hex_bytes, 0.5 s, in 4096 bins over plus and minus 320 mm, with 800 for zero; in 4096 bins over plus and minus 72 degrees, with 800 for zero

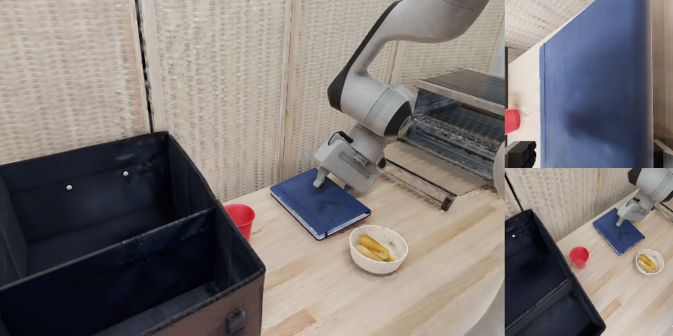R 195 514 787, -56 77 -30, 68 64 36, 77. Camera 556, 1 50 87, 100 -2 0

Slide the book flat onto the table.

7FB7F081F7F57FE807000
